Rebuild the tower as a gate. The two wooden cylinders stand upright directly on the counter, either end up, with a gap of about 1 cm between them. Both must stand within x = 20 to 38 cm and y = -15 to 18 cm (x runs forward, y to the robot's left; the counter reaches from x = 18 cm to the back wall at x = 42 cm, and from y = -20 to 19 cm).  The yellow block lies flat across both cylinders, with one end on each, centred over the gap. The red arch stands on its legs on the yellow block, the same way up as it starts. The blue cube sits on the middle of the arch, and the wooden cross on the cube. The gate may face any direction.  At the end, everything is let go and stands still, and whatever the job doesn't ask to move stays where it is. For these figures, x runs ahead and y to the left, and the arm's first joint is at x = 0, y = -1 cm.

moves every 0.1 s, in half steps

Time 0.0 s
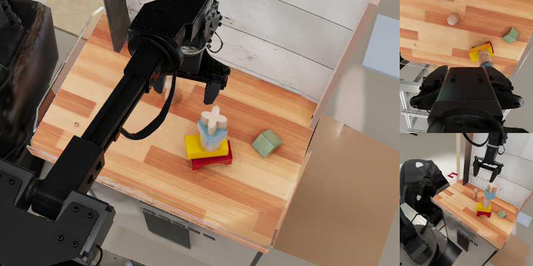C570 R493674327494599488402497521056

R507492496503516497490
R513484489504534495490
R514480487504538495494
R511478489504534495500
R506484485501532496500
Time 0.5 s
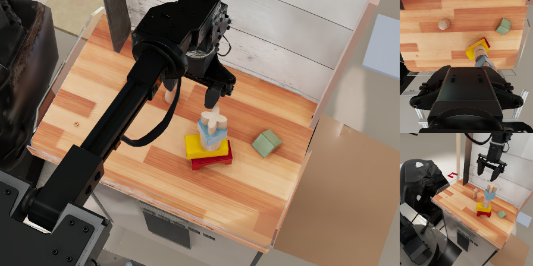C570 R495671325495600491410500544047

R508490479501534496500
R511492482504536495500
R512492485505534495500
R512496487504534495500
R510496486504534495500
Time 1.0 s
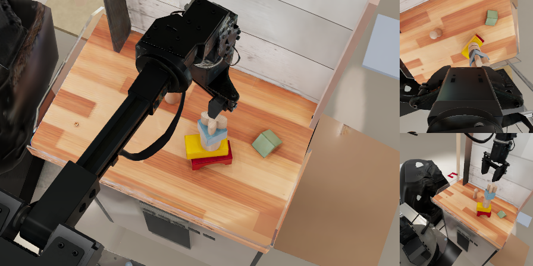C570 R498669323497600496428501569047

R509496484504534495500
R511496482504534495500
R511500482503534497500
R511502482505534497500
R508504486504530495500
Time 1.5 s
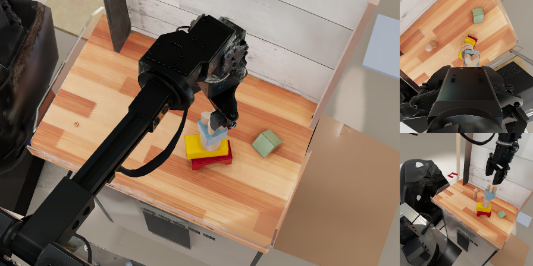C570 R501668320500600500450500587047

R506508487499524496500
R503512490499514498500
R502514492498506499500
R504514495
R504514495498504501500
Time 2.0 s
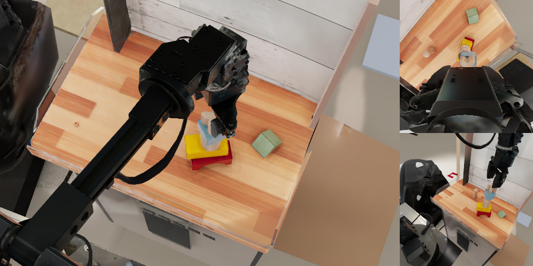C570 R502670318501600500457501590047

R502510494
R501506496
R499504498
R499504498
R499504498
R499504498
R501504498
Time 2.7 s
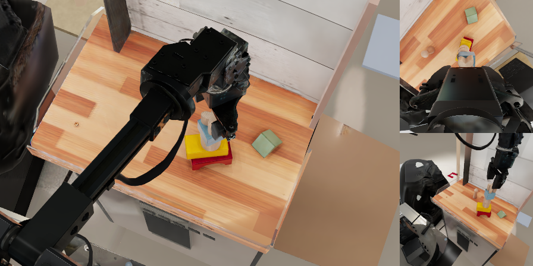C570 R502671318501600499458501591047

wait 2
R500516500500498500500
R500532500
R499542498
R499542498498496499500
R498532499
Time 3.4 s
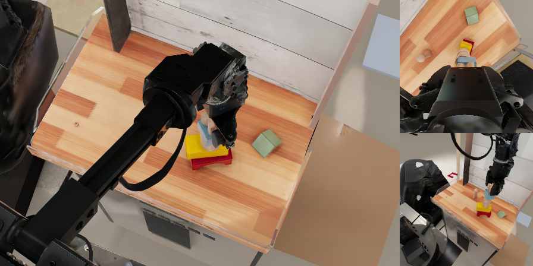C570 R502679318502600500458501591047

R498524499
R500514500500498500494
R498508499499498502494
R498504501499498502476
R498502499500498500479
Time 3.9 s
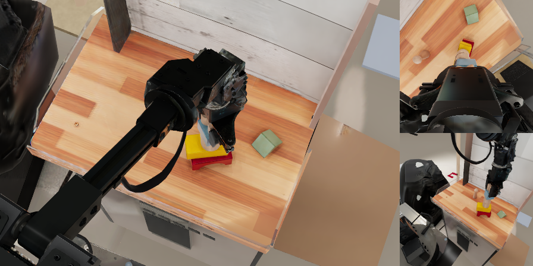C570 R502682318502600499458501591031

R500500500500498500488
R499500502500498500492
R498500501500498500492
R498500499500498500492
R502478501
R504456499502500499490
R518452486502510499490
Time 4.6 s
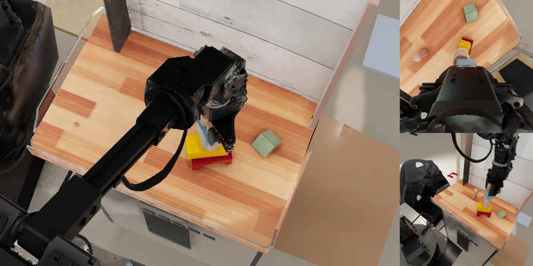C570 R502679317501600498458502591029

R535452478504518499490
R541492470502522501490
R538530467500522500490
R536550466498520501490
R520534479498512501490
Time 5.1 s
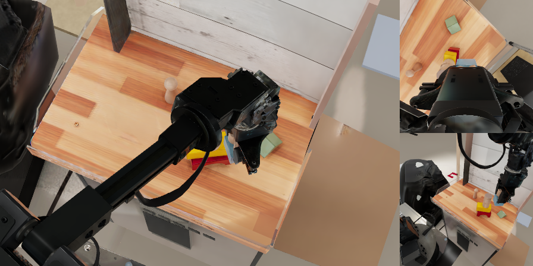C570 R510680311502600500472501596029

R519540482499512502490
R521554485502512501490
R518556480499512502490
R513558483498508501490
R509558488499506502490
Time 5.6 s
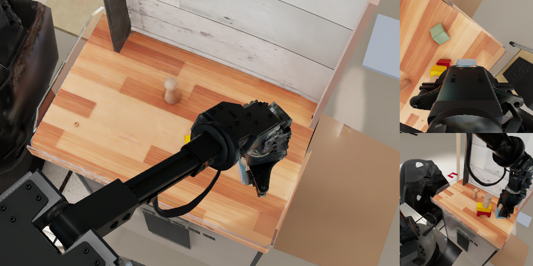C570 R515694307502600499479501598029

R507556489498506501490
R504534495
R502528499499506502490
R502528499502508501490
R501528498499508502490
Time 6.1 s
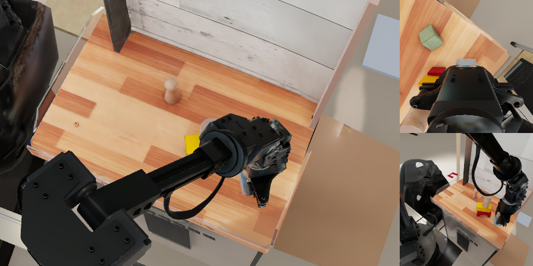C570 R516703306502600498481502598029

R500522500499508502490
R502518501500508500490
R500516500500508500490
R500516500500506500490
R500516500500506500490
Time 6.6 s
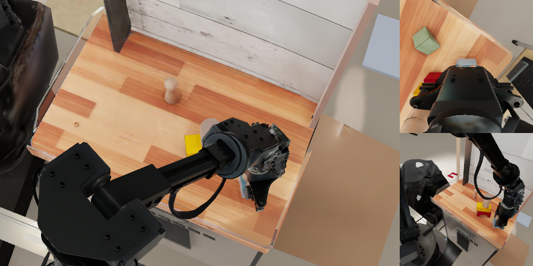C570 R516707306502600498485502599029

R500514500501508502490
R500508500
hold
hold
hold
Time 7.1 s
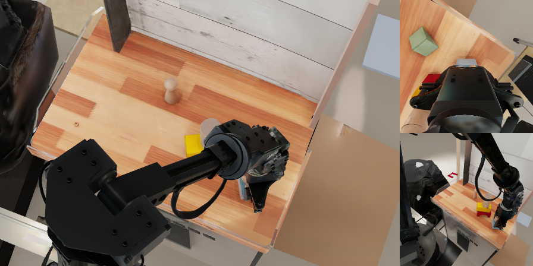C570 R516709306501600498487502599029

R501506498
R501512498
R499512498
R499510498
R500506500
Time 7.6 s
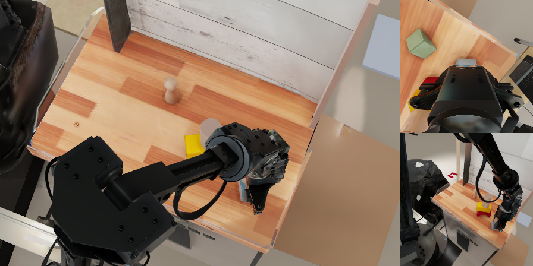C570 R516711306501600499488501599029

hold
R501502498498500499514
R500500500500500500509
R500500500500500500505
hold
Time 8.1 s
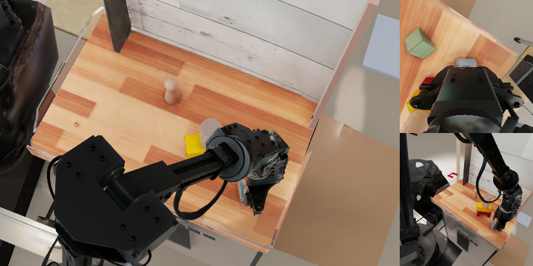C570 R516711306501600499488502599038

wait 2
R504480501501502498508
R507458504501504498508
R505436504502504499506
R503418505
R499406512
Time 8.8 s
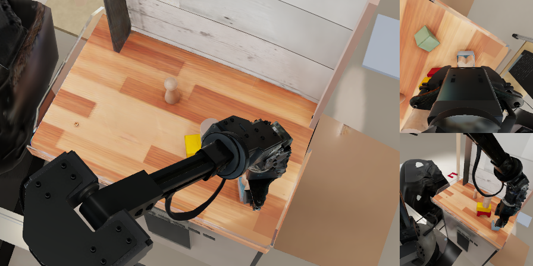C570 R515700305499600498491502600046

R491404518503498497500
R481408524
R476414529
R467440539
R464466542
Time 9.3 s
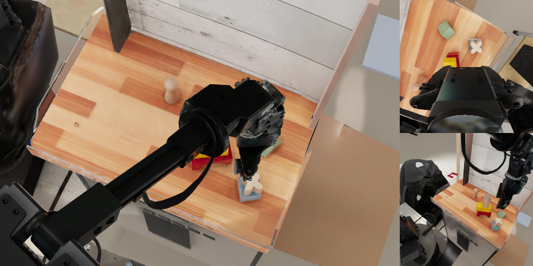C570 R510683311500600500493500600046

R463482536
R478486521
R481498516
R484504514498496499500
R484508514498494499500
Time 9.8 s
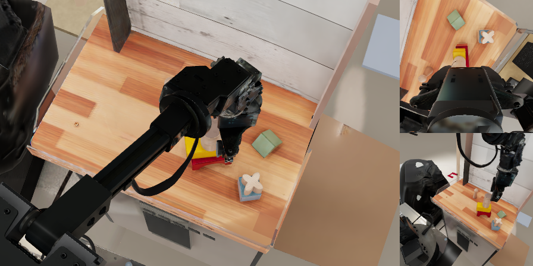C570 R505683316500600500491500600046

R484508512
R487506511
R489508511
R487510509496496499500
R487510509
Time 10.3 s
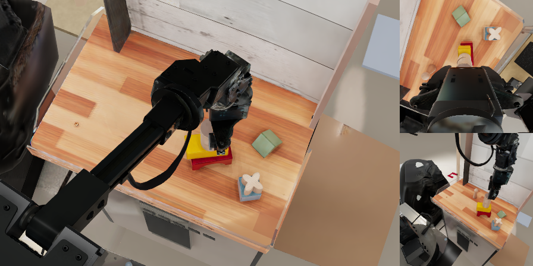C570 R503684319501600500490500599046

R490508508
R495504503
hold
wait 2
R498514499
R496526499
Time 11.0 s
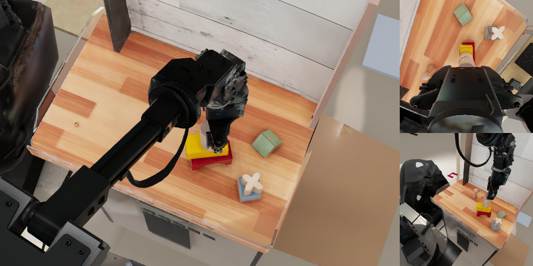C570 R502686320501600500489500599046

R496530499
R496526501
R498518501499500502495
R498512499499498502495
R498504499500498500476
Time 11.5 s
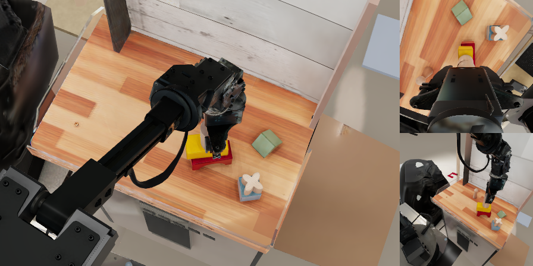C570 R502691319501600499489501599038

R498502499500500500478
R498500501500500500488
R498500501500500500492
R498500501500500500492
R500500500500500500492
R497480503502502501490
R494460509504504501490
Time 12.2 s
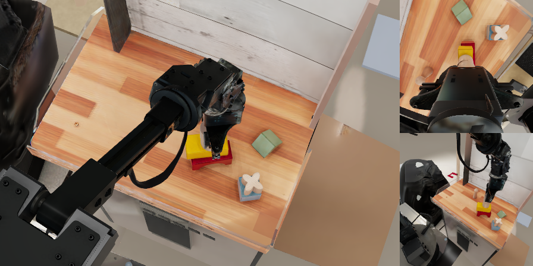C570 R501690319500600498489502599029

R465466505
R441478503502502501490
R452486499
R452510499
R444524501502502501490
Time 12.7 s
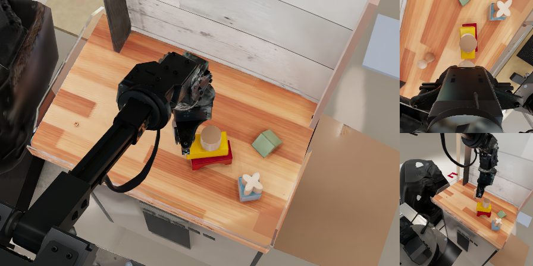C570 R491689320500600498491502600029

R434532505
R441540505502500501490
R452548501499500502490
R459550499498498501490
R471536498
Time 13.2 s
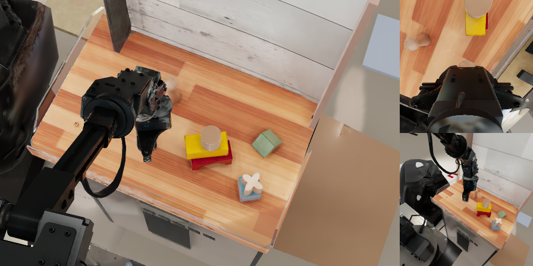C570 R479699321501600500491500600029

R484532498
R492532500498500499490
R494532498
R494526498
R496520499499500502490
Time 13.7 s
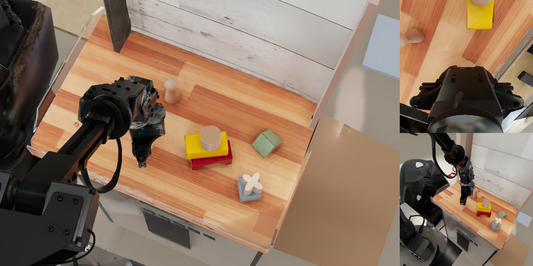C570 R477706321501600499490501599029

R496518499
R496516499
R498516499498500499490
R498516499
R498512499
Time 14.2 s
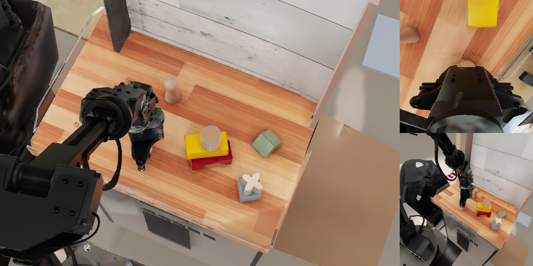C570 R477709321501600499490501599029

R498506499
hold
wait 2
R500506500
R500512500502498501490
R499514498
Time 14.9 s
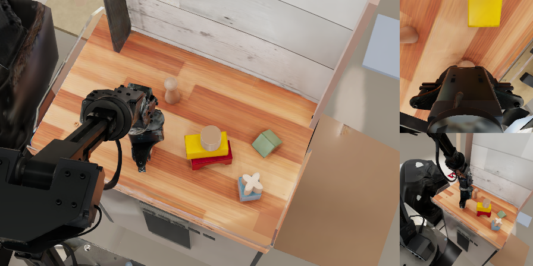C570 R477711321501600500489500599029

R499510498
R498506499
hold
R498502499500500500514
R500500500500500500509
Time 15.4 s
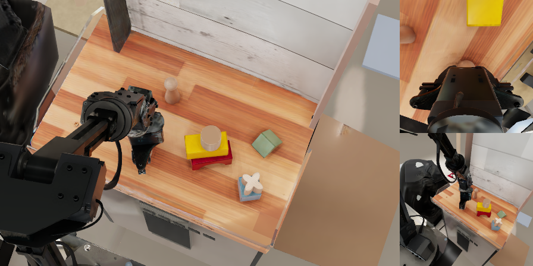C570 R476713321501600500489500599034

R501500498500500500505
hold
hold
hold
R498480506502500501509
R497458512502500501509
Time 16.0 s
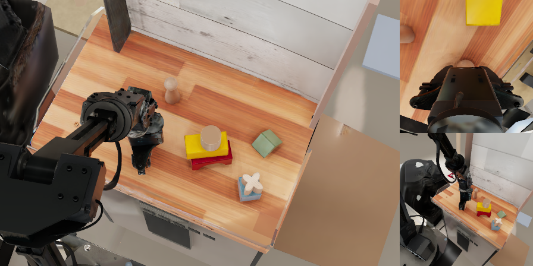C570 R476712320501600499489501599043

R510436509502500501506
R523420506
R546422504
R567430504504500501500
R579448501
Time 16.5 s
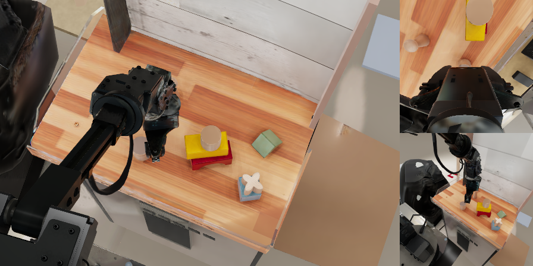C570 R484697321499600499486501599046

R575462500500504500500
R557474495
R549484497
R545488496499504498500
R542490497
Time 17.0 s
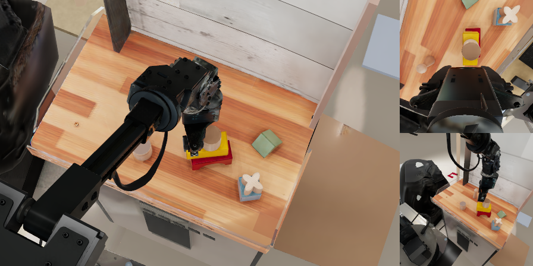C570 R495691321499600500488500599046

R536492497497502497500
R530494498
R524496496
R518496495
R512502495
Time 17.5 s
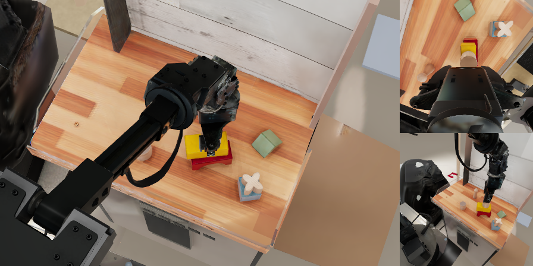C570 R500691320500600499488501599046

R510506494
R508512494
R506510493
R507504498
R505504495
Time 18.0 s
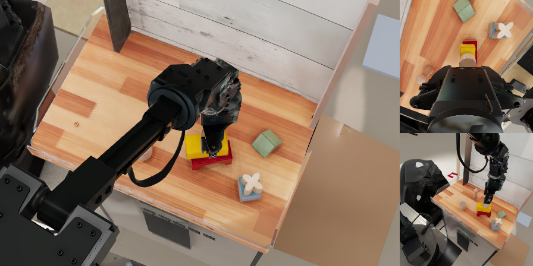C570 R501692320500600499489501599046

R507502498
R507500498
R505500497
R505500497
R505500497
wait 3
R500512500
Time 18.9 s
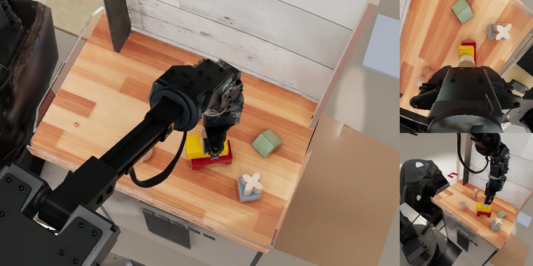C570 R501692320501600499489501599046

R500524500
R501528498500500500500
R499526498
R499518498500502500496
R498512499
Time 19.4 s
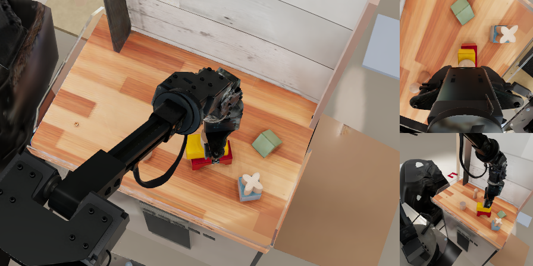C570 R502698320501600499488501599044

R498506499500502500475
R500502500500502500477
R500500500500500500487
R498502499500500500493
R498502499500502500493
R500500500500502500493
R502480501
R501458502502498499490
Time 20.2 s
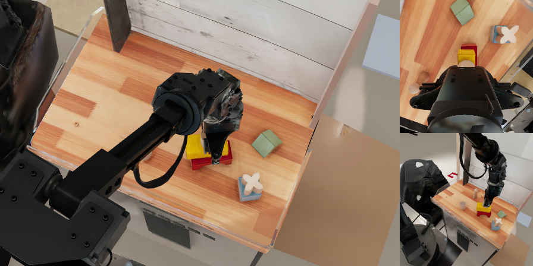C570 R502698319501600498488502599028

R477444508504500499490
R454434516505504497490
R436466516
R428500513
R442510507
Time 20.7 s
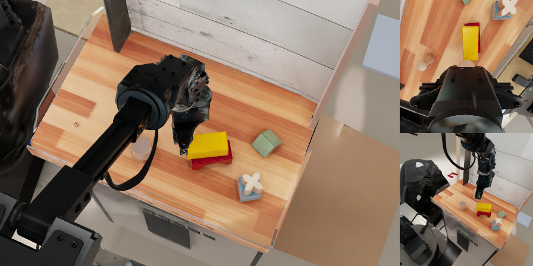C570 R491692321501600498491502600028

R462534502499494502490
R481550503
R484554498498496501490
R488534497
R492526500
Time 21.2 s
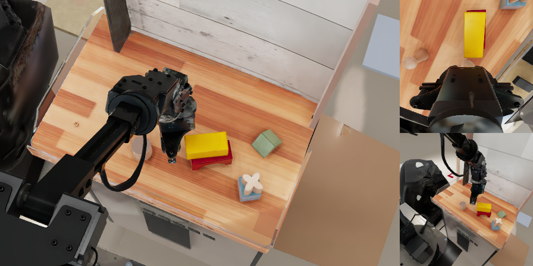C570 R488701321502600499488501599028

R493528504501502502490
R491530502
R493526502
R494520500
R491516502
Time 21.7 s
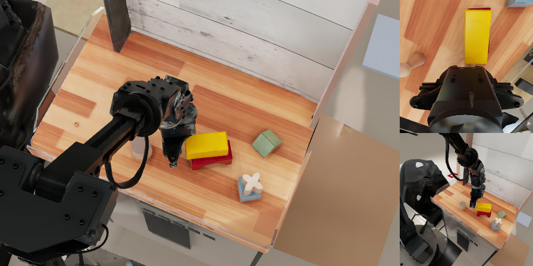C570 R488707321502600499488502599028

R493514502501502502490
R491516502
R489516503
R491512502
R491504502
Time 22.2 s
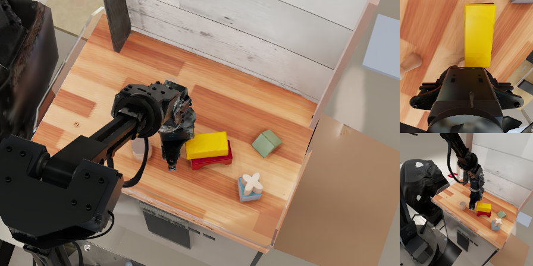C570 R487710321502600499489501599028

R493502502
R493500502
R493500502
R493498502
R495498503
hold
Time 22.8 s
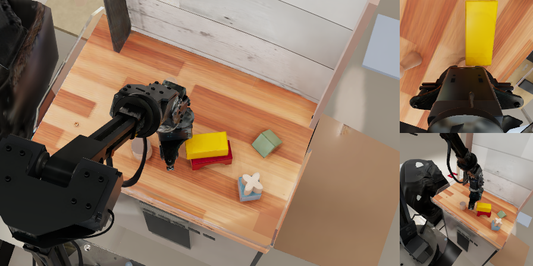C570 R486710321501600499489501599028

hold
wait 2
R499506502
R499512502500502500490
R499514502
R500512500
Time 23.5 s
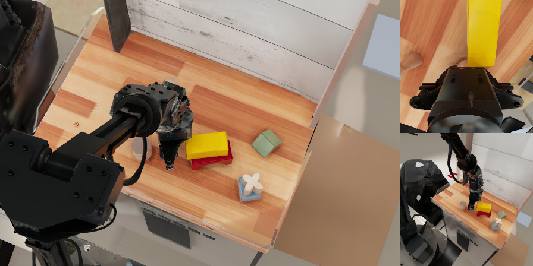C570 R486712322501600500489501599028

R500508500
R500506500
R500504500498500499514
R500502500500500500509
R502502501500500500505
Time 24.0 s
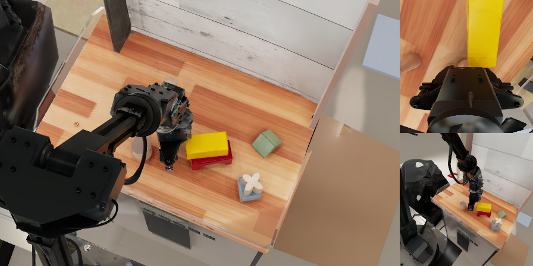C570 R486712322501600499490501599037

hold
hold
hold
R501478504502500501510
R499460510502498499510
R505436504502500499506
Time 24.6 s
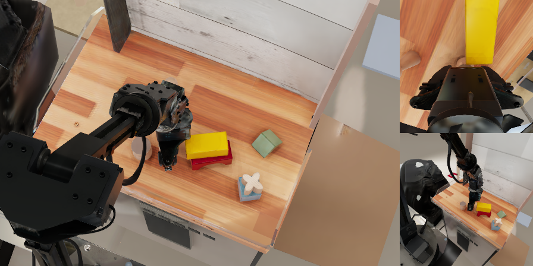C570 R486709321500600498489502599045

R512418503504504499500
R520416503504500499500
R526418503504492499500
R542454497502494499500
R550488491
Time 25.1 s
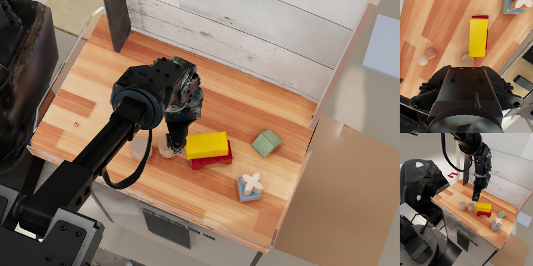C570 R490694322500600501487499599045

R547502486496502499500
R538510492
R529516493
R522516496499502498500
R519512497
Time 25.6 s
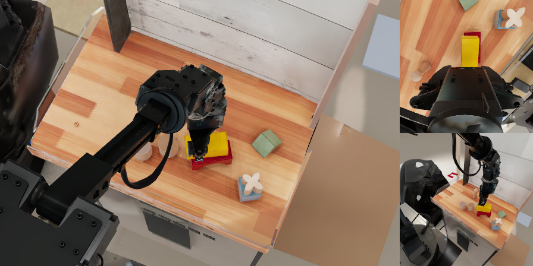C570 R496697321499600499488501599045

R517510498
R519510497
R517510498
R519508499501500496500
R515504500
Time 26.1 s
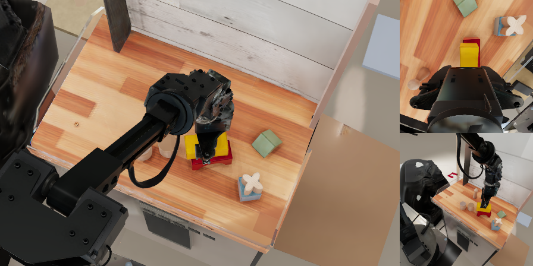C570 R499700320500600500489500599045

R511500499
R509498498
R507498498
R506498500
R506498500
R506498502
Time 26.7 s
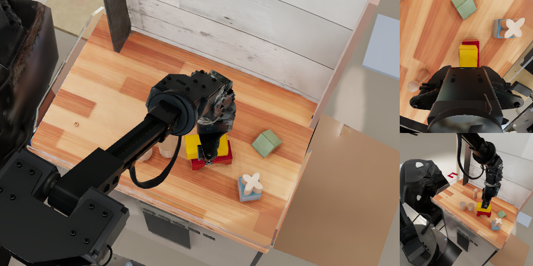C570 R500700320501600499488501599045

hold
hold
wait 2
R498516493498500501500
R494532486495498503500
R494536486
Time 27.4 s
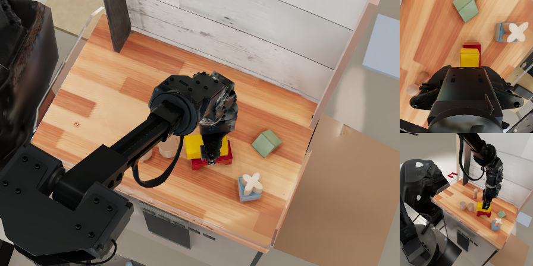C570 R500702320502600500487500599045

R495532488
R496522493498500501496
R496516493
R497508495498502501476
R495506495498502501477
